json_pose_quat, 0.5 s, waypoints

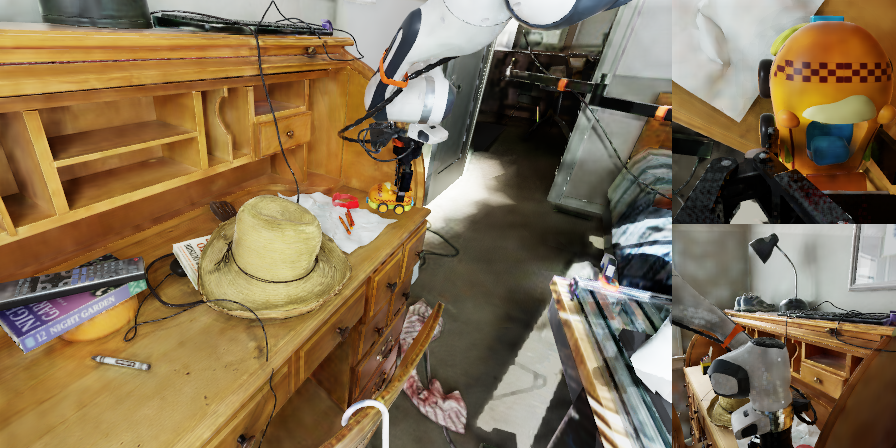R 473 -437 60, 4 -6 -100, 24 -97 7, 65. Camera 385 461 439, 24 -84 -48, -95 -31 6
{"arm": {"position": [0.473, -0.437, 0.060], "rotation": [0.032, 0.992, 0.123, 0.015], "gripper": 0.065}}

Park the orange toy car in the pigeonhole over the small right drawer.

{"arm": {"position": [0.459, -0.428, 0.058], "rotation": [0.034, 0.995, -0.094, -0.006], "gripper": 0.025}}
